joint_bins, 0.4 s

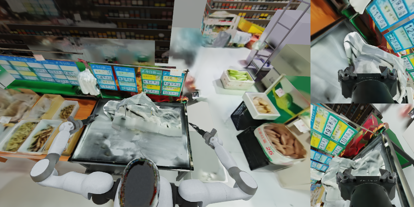R joints -19 17 -42 80 124 -21 -20, 609 -372 211, 75 53 -39, 3 -61 -79, 89. L joints 17 -4 36 -66 -135 42 7, 588 579 257, 75 -30 -59, 31 -63 71, 85. Camera -54 -49 1323, 63 4 -77, 7 -100 1

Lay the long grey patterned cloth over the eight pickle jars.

done
